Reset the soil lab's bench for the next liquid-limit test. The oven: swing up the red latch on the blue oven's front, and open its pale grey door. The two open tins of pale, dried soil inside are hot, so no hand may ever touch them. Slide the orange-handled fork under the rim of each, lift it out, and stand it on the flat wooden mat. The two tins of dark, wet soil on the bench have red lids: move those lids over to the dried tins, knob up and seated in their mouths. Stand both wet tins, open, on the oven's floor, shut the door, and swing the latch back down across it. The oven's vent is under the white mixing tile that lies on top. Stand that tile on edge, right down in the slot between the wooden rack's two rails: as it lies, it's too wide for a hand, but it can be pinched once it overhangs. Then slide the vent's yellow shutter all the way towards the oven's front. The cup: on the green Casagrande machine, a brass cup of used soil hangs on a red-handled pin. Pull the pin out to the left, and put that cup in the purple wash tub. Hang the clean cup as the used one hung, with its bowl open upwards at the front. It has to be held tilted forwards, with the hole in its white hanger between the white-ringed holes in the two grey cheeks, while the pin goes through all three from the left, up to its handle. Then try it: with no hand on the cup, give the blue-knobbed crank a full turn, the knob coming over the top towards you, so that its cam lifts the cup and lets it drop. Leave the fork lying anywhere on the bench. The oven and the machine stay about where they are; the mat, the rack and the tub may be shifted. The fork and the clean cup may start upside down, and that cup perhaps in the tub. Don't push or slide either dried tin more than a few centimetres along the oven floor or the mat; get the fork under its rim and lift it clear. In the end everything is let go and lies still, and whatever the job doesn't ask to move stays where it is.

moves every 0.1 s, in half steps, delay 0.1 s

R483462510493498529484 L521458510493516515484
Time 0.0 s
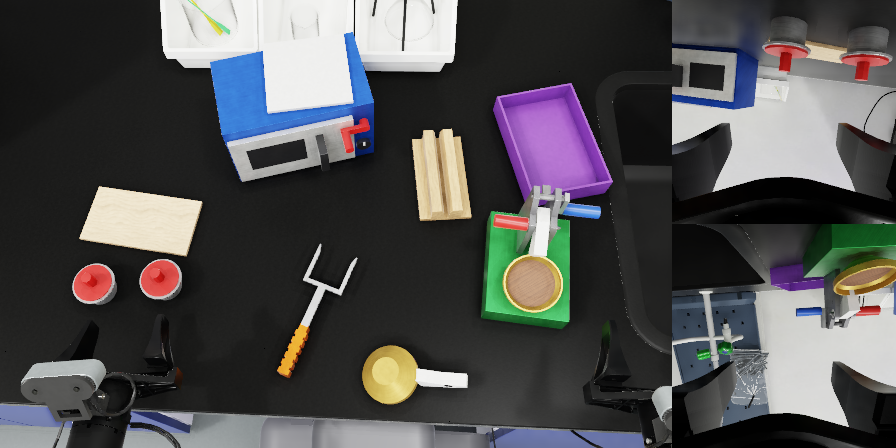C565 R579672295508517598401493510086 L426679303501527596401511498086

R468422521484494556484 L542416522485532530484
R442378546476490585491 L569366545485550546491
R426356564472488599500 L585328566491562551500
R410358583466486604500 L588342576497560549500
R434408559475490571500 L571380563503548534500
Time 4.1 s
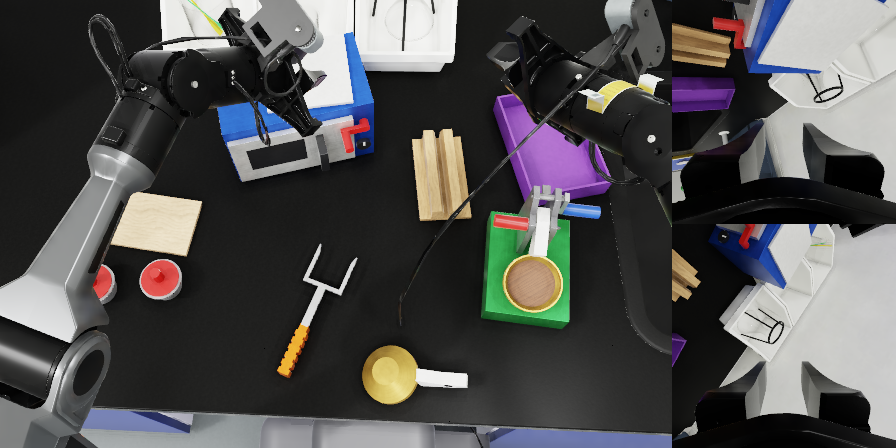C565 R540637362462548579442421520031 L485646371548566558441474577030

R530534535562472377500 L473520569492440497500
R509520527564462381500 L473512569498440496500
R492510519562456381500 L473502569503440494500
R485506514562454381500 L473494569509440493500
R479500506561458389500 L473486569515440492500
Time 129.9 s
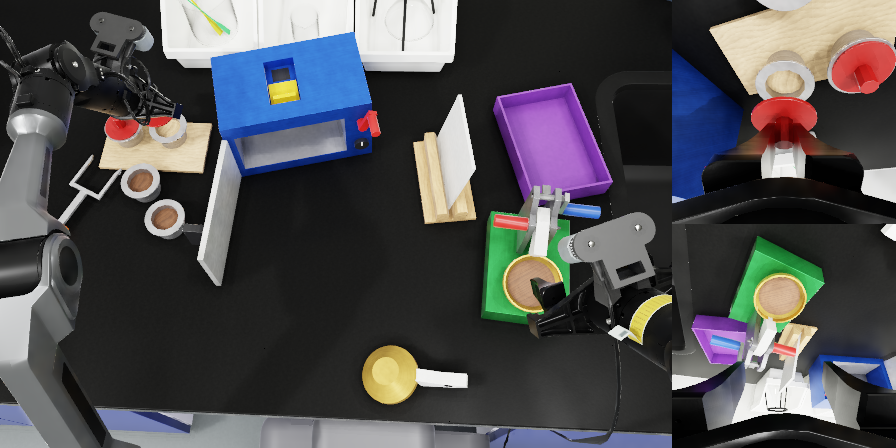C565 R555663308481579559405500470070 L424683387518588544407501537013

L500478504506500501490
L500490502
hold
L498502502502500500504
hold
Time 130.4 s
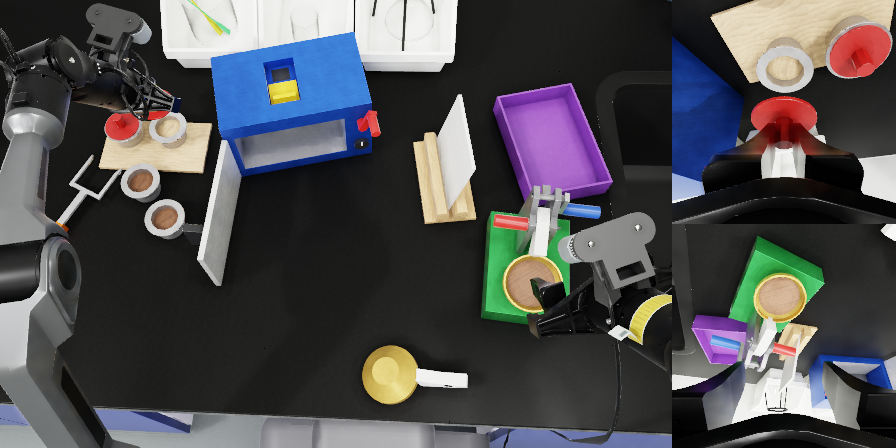C565 R555663308481579559405500470070 L424680388518586547407499537013

L498502500500500500490
hold
L500504498
hold
L500508498498500500504
L500514498
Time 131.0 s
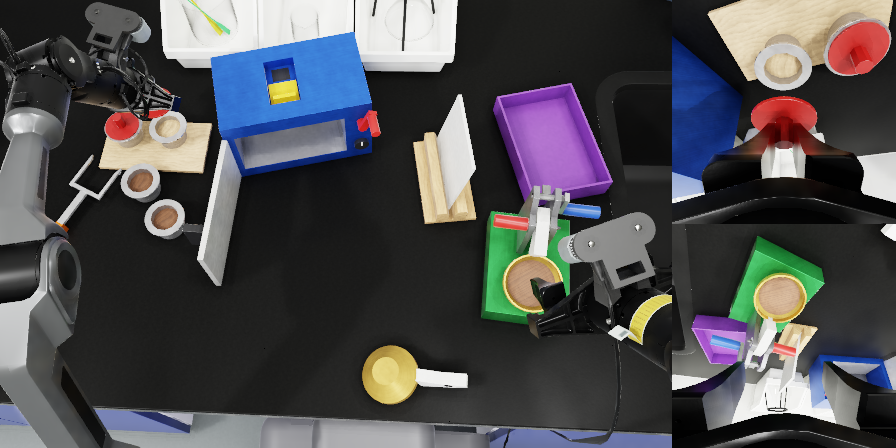C565 R555663308481579559405500470070 L424680388518586548407499537013

L502528498500500500490
L502540498
L502548500
L506550501
L506540503502500498504
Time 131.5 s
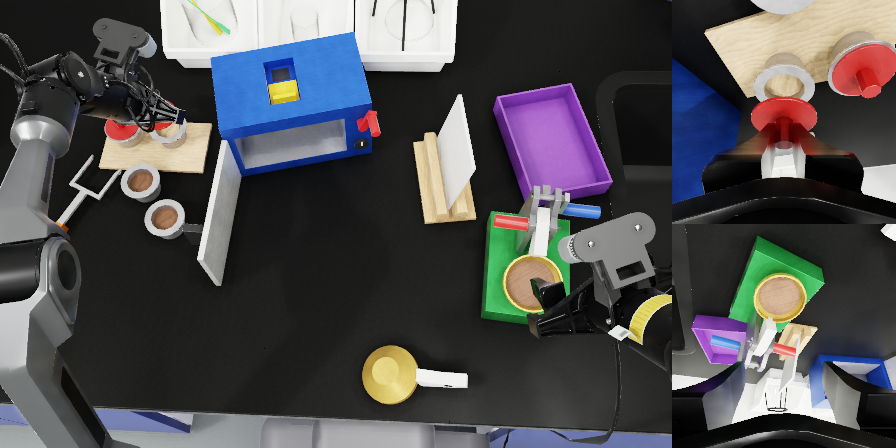C565 R555663308481579559405500470070 L424686387517587547407499536013

L504534504
L504530504500500498490
L504532504
L504530504
L504528504498500498504
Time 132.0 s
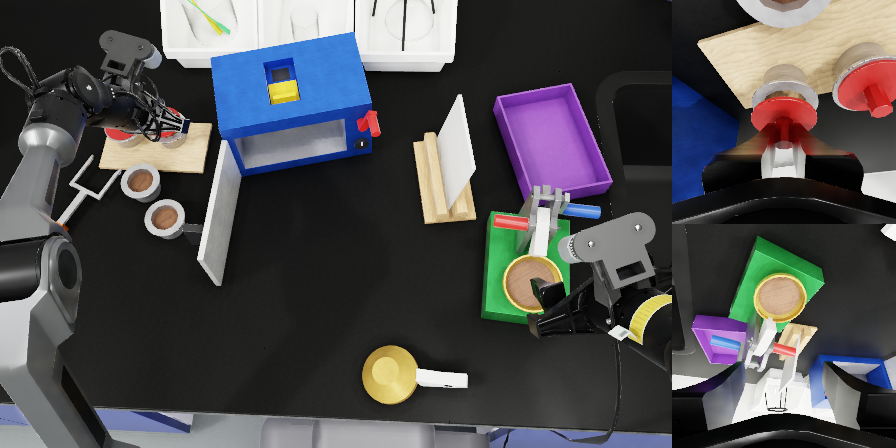C565 R555663308481579559405500470070 L424691387517586548407498536013

L504524502
L504520502498500498490
L504516502
L504514502
L504514500498502500504
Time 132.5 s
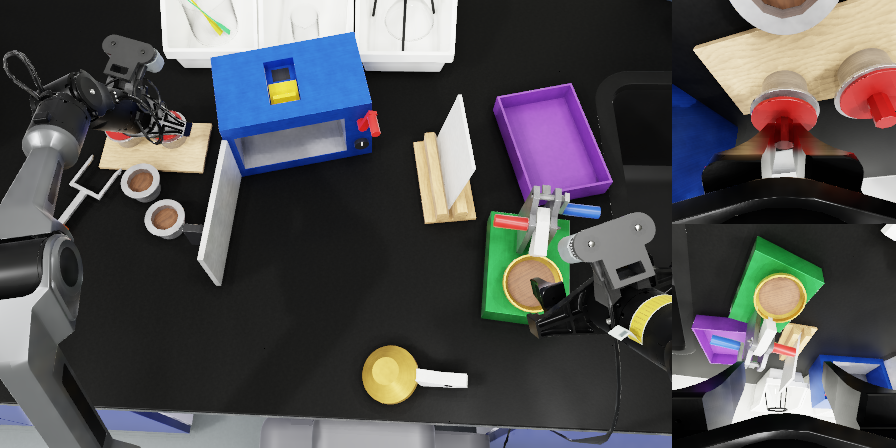C565 R555663308481579559405500470070 L424693388517586548407498536013

L504512500
L504510500498500500490
L504506500
L504506500
L502504498500500500504
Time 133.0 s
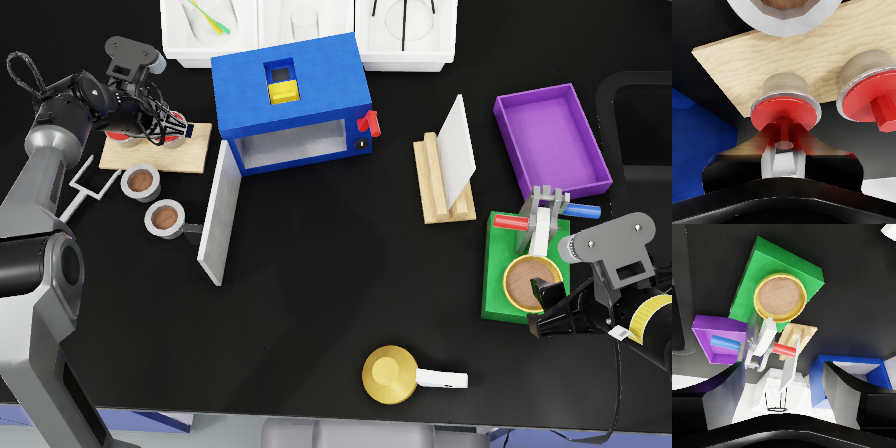C565 R555663308481579559405500470070 L424694388517586548407498537013

hold
L500502498500500500490
hold
hold
L500500498500500498526
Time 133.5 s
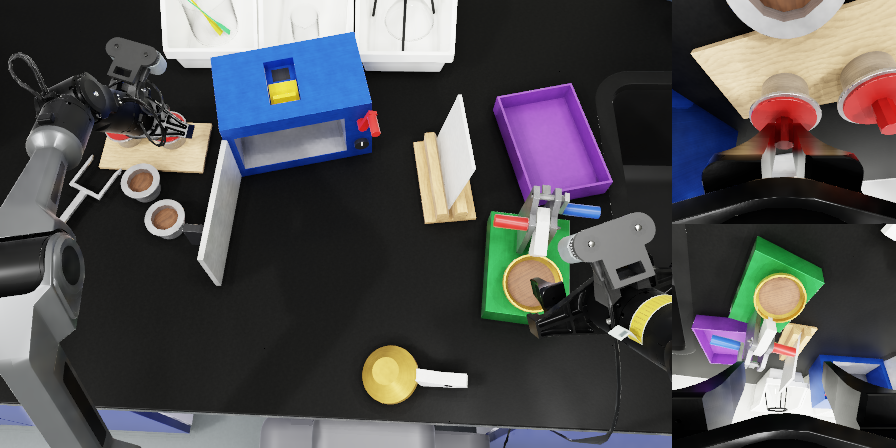C565 R555663308481579559405500470070 L424695388517586548407498536013

L500500498498500498526
L500486498500500498519
L498470500
L489446493
L478422486502502502500
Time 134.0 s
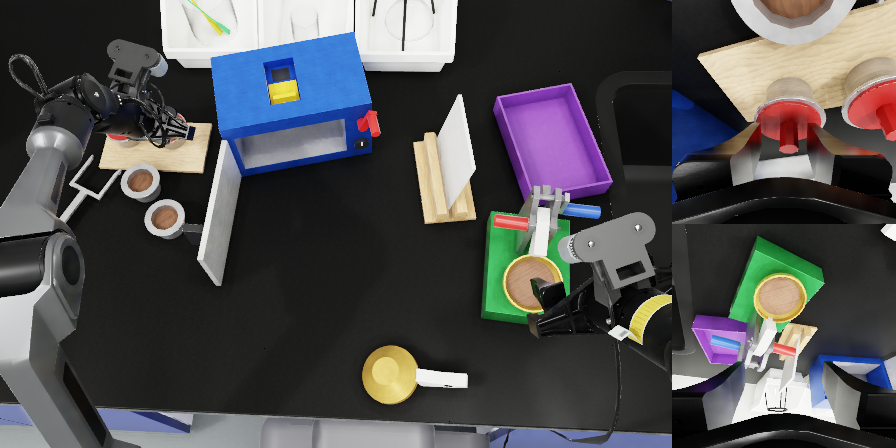C565 R555663308481579559405500470070 L425695387518587546407500537037

L439442450500502502500
L401474416498504502500
L374506390494506505500
L371520380494508503500
L377520380494510503500
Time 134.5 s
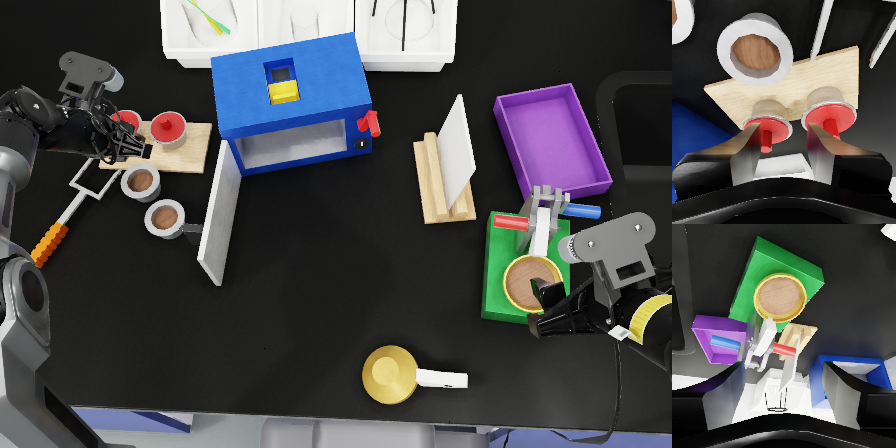C565 R555663308481579559405500470070 L410688373518588545408500539037

L383516379494512501500
L392522384492512501500
L400530387490514501500
L426552407484514504500
L448572425480516504500
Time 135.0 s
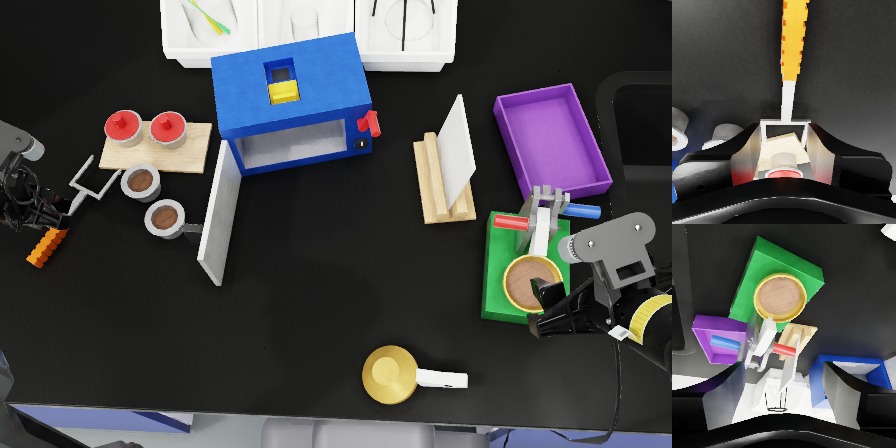C565 R555663308481579559405500470070 L386692351517590541411497545037

L477576454484512502500
L489578473488508499500
L496564484492504497500
L499550488494502497500
L503534490493500495500
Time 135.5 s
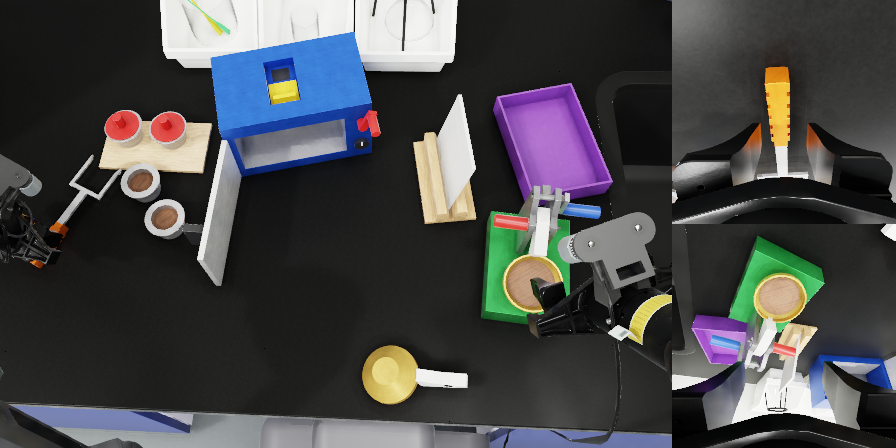C565 R555663308481579559405500470070 L381702344515592536414495550037

L505526489493500493500
L507520489493500491500
L507518489495500490500
L507518489495500490500
L507518489493500491500
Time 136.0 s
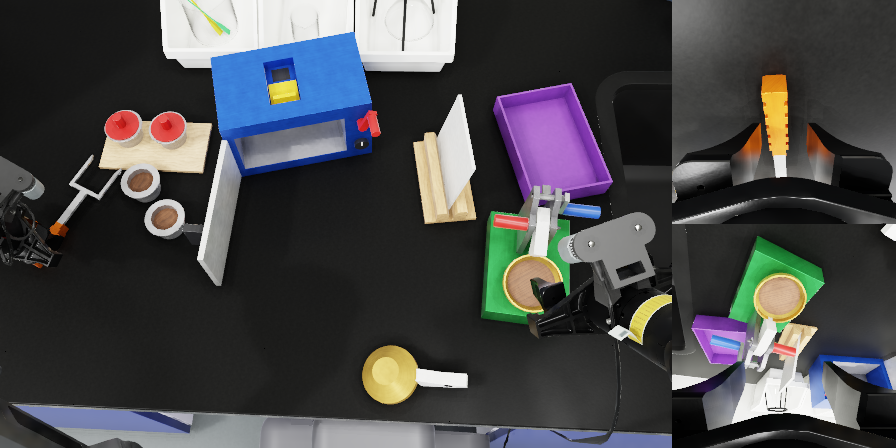C565 R555663308481579559405500470070 L380704344515592536414495550037

L507514489493500493500
L507508493495500494500
L506502495
L504500498
hold
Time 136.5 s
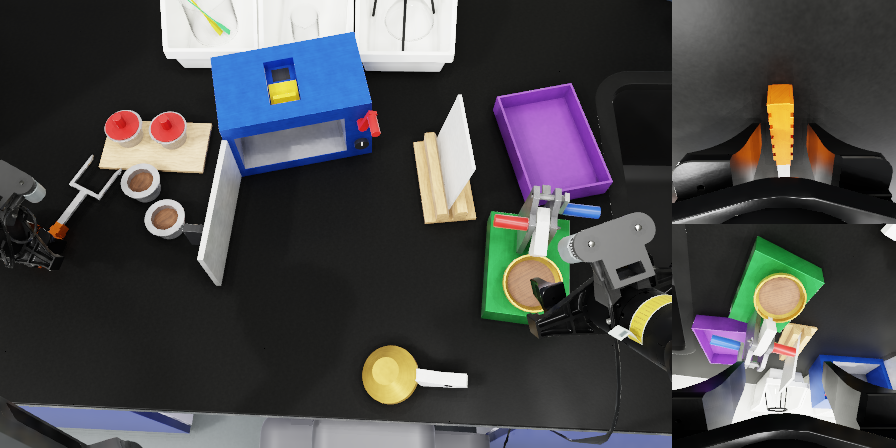C565 R555663308481579559405500470070 L381706343517593534414498550037

hold
hold
hold
L498500500500498500470
L498500500500498500470
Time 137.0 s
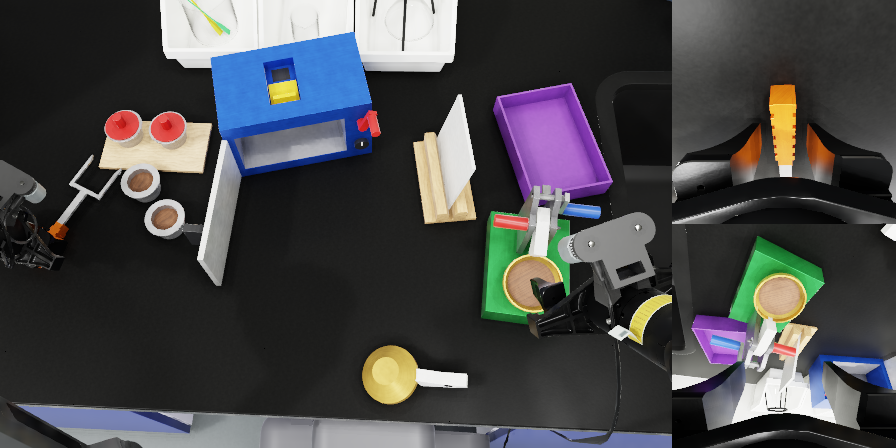C565 R555663308481579559405500470070 L381706343518593533414499550031

L498500500500500500482
L500500500500500500492
L500500500500500502492
L498500500500500502492
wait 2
L496496496
L493492493
L499486470
L505478447
L526480423500502500490
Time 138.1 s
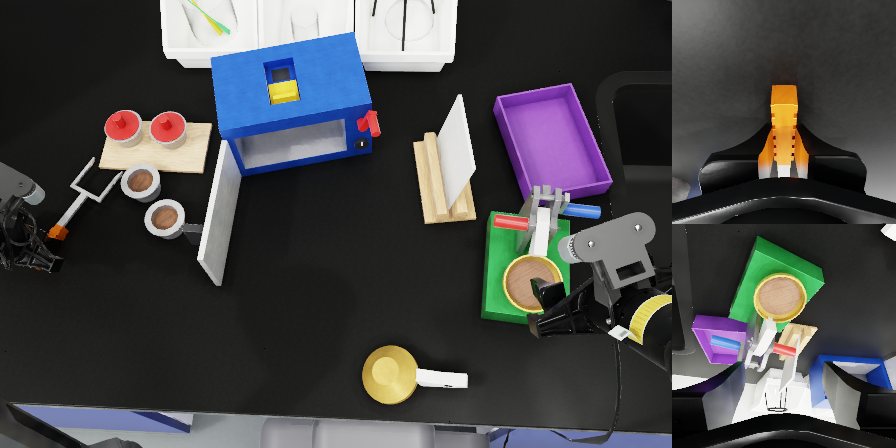C565 R555663308481579559405500470070 L381705341518593533413499549016

L543480413
L559492424496498502490
L565500443496492504490
L551502469497490506490
L538504482497490506490
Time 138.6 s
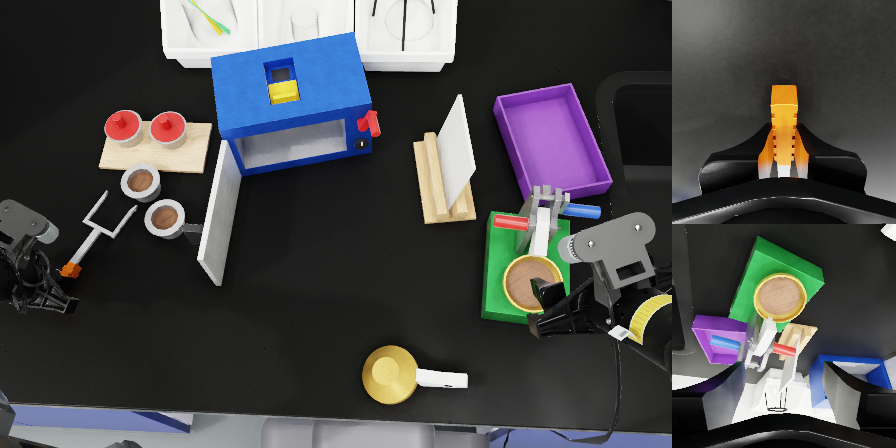C565 R555663308481579559405500470070 L391703325517594531412501547016

L519504494497496506490
L508502499
hold
hold
hold
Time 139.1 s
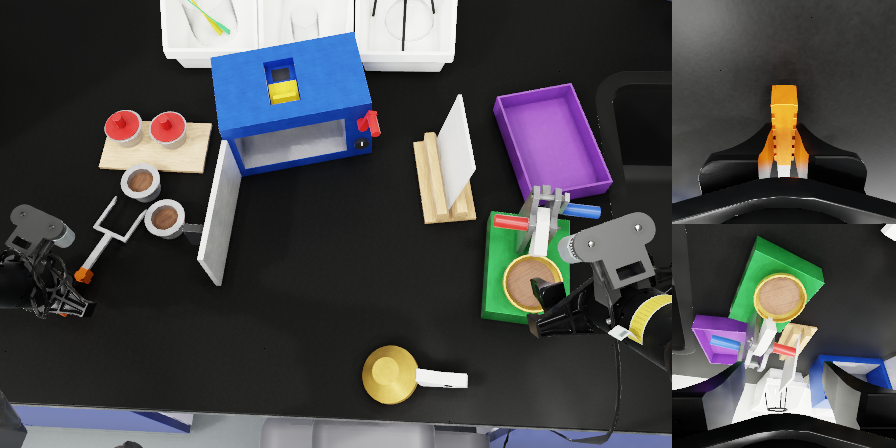C565 R555663308481579559405500470070 L395703323515594529410500544016

hold
hold
hold
hold
hold
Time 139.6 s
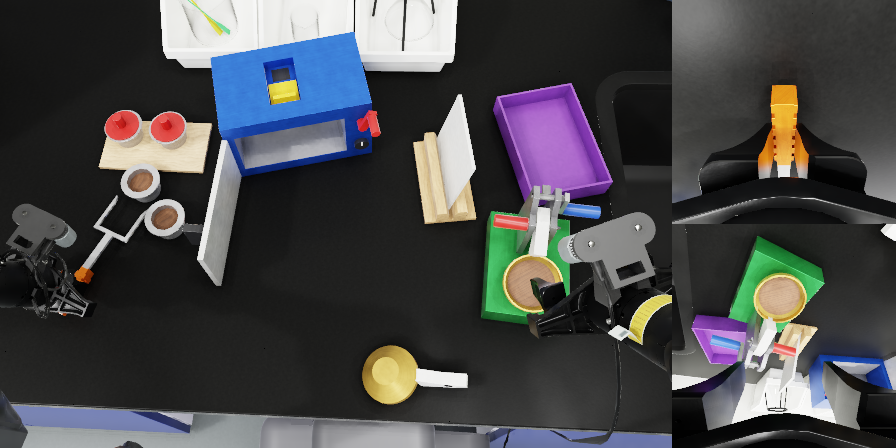C565 R555663308481579559405500470070 L395703324514595529411499545016

L506502516502500500490
L511504531504498498490
L517502545
L518500555504498498490
L518496562506498499490
L518496562506496499490
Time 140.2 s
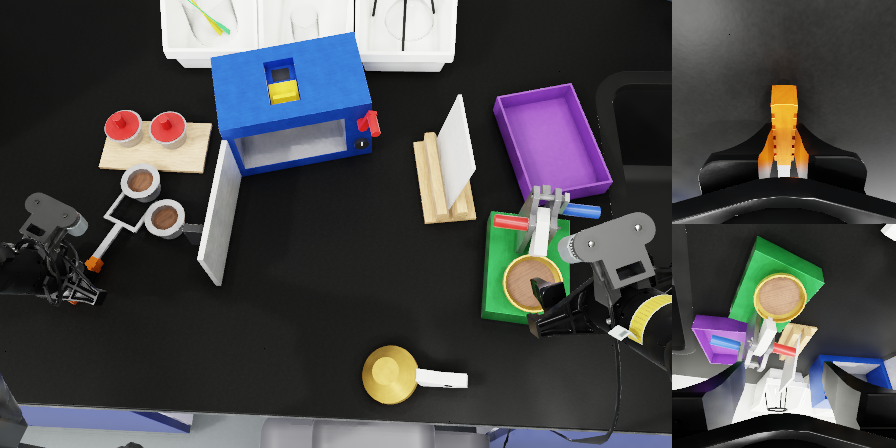C565 R555663308481579559405500470070 L398704329514594530411499546016

L518494562
L518494562
L511490545
L501488528504498502490
L493470513508500499490
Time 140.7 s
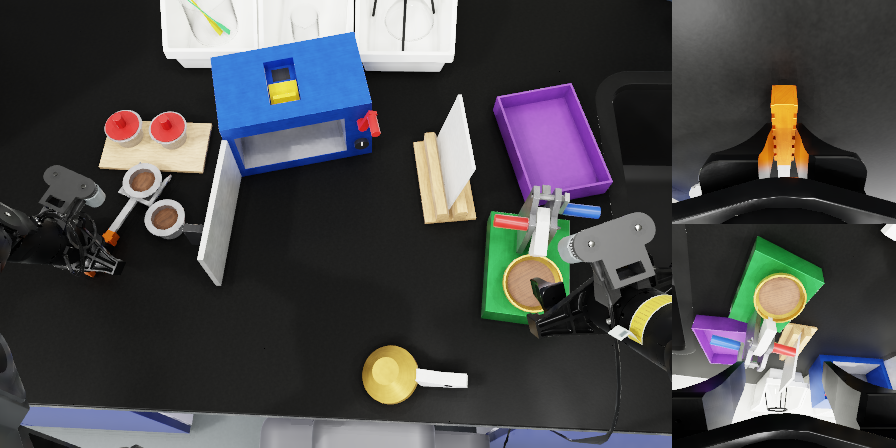C565 R555663308481579559405500470070 L402704339514594531410499544016

L491456507512500497490
L500426498514494497490
L509404491514488497490
L520388484510482497490
L526382479506478497490
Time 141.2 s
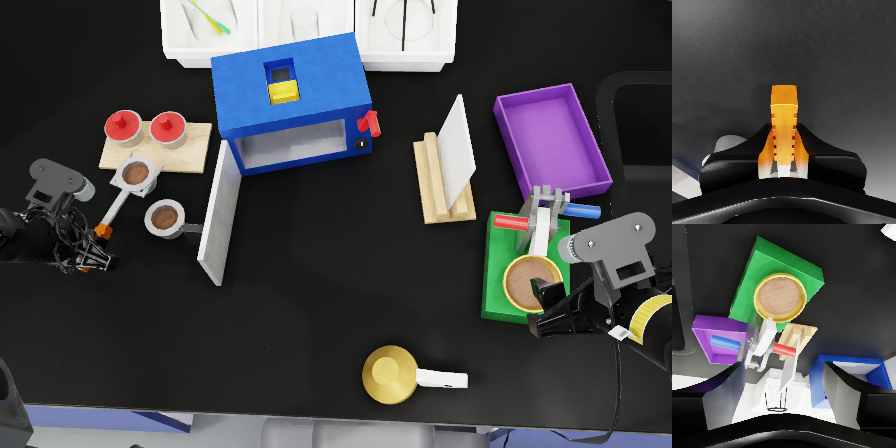C565 R555663308481579559405500470070 L403695337515592536409499541016

L530380477504478498490
L532378475504478498490
L548394479504480500490
L565410485504480500490
L596442494504484500490
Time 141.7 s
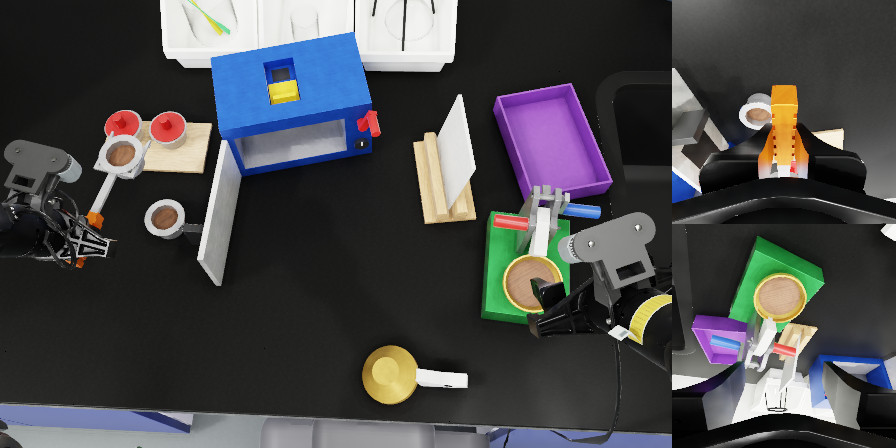C565 R555663308481579559405500470070 L412674331511592537404500528016

L619462502506488499490
L636476508506490499490
L642484510506490499490
L642486510508488499490
L642482514510488499490
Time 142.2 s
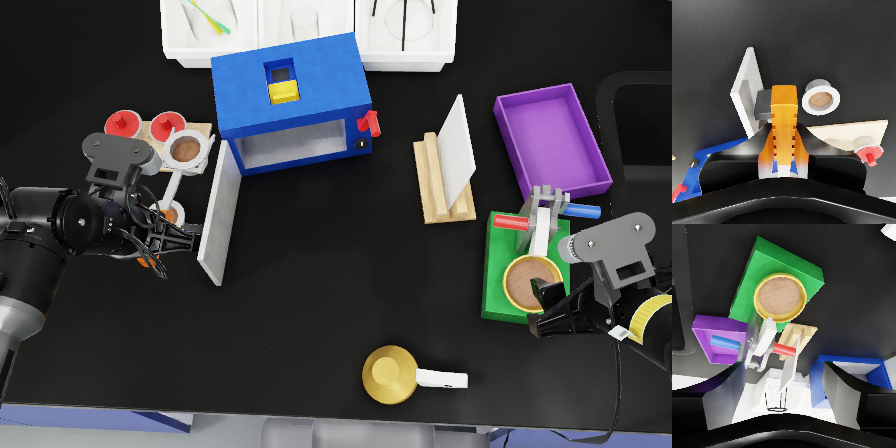C565 R555663308481579559405500470070 L439669327508593535403500523016

L643480520510490499490
L641480520510490501490
L625498526510496501490
L609516529510500501490
L581550542510510501490
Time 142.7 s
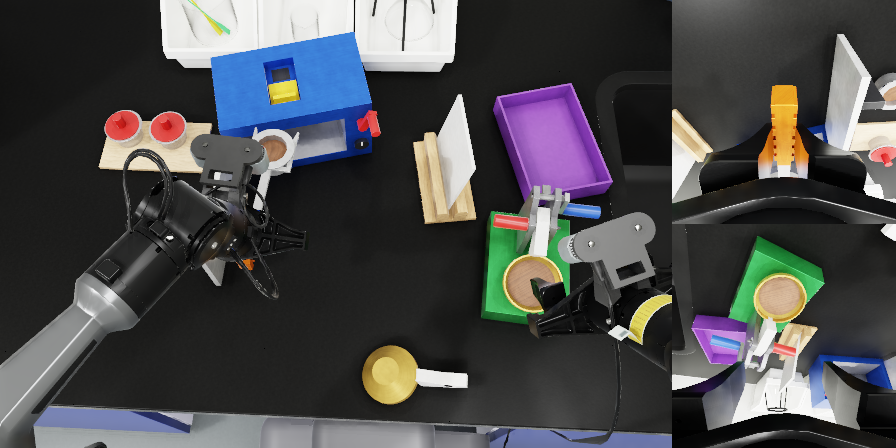C565 R555663308481579559405500470070 L468669326507593535402500518016

L566574552512516499490
L544584556514516499490
L527588552512514499490
L515564545512512501490
L508542541512508501490
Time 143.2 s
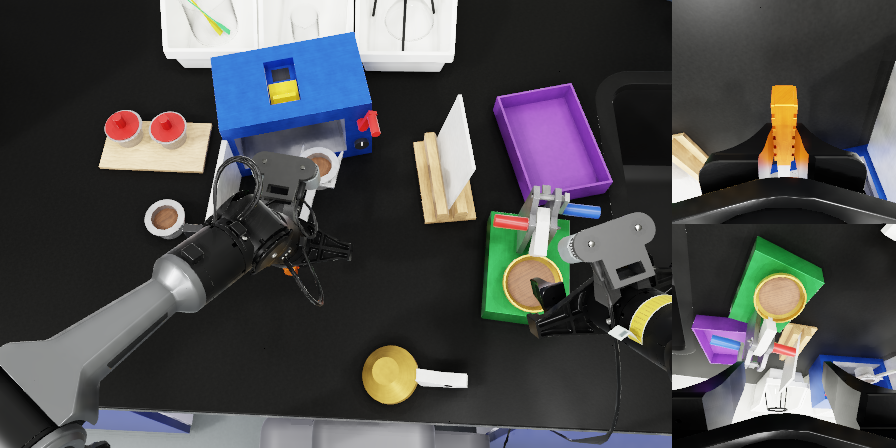C565 R555663308481579559405500470070 L478687330509594533403501523016

L504512536514506501490
L501496532514506499490
L499488528514504499490
L499486528512504499490
L499486526512504499490
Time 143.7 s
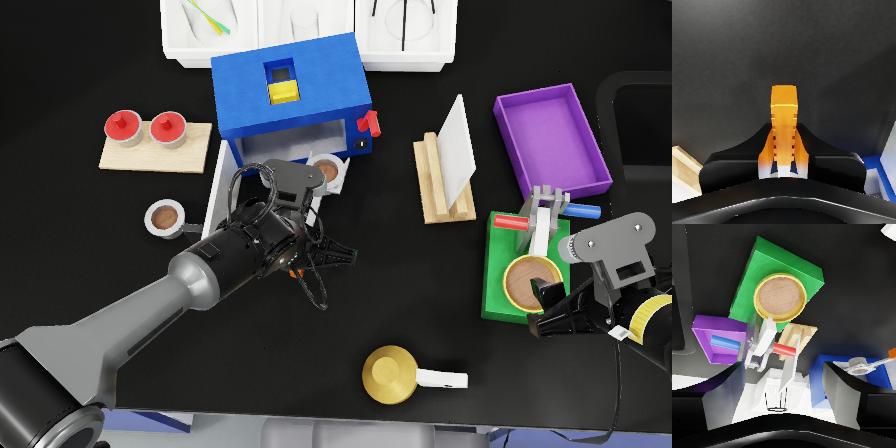C565 R555663308481579559405500470070 L479692331509594534403501525016

L499484526512504501490
L500486522510504499490
L502488516506504499490
L503490510
L505492506
